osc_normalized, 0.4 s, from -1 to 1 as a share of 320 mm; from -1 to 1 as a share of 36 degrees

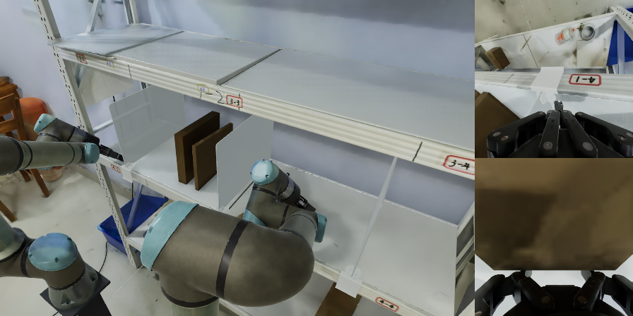R 596 -214 18, 59 -25 -77, 39 92 0, 88. L 422 539 31, 58 -41 -70, 26 91 -32, 0. Camera -161 -411 778, 68 43 -60, 53 -85 0

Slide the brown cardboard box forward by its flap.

[-0.011, 0.012, 0.103, 0.000, 0.000, 0.000, -1.00, 0.000, 0.000, 0.000, 0.000, 0.000, 0.000, 1.00]
